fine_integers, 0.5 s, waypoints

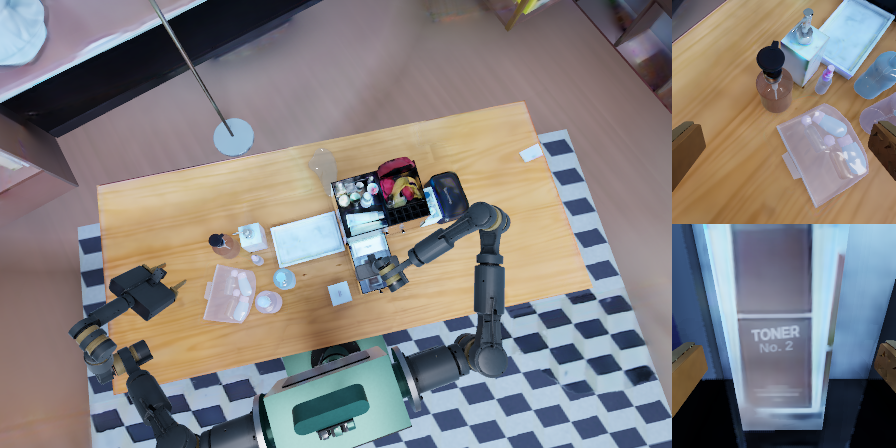R 309 -242 81, 0 0 -100, -4 -100 0, 71. L 472 353 341, 36 -53 -77, -82 -57 0, 72. Camera 227 -75 1475, 21 -7 -98, -31 -95 0
30909,-24182,8114,-31397,630,61,7114,47164,35339,34100,23828,-12417,8597,7200

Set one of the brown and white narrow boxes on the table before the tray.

30823,-24142,5917,-31400,625,83,6563,47219,35577,34160,23846,-12352,8663,7200
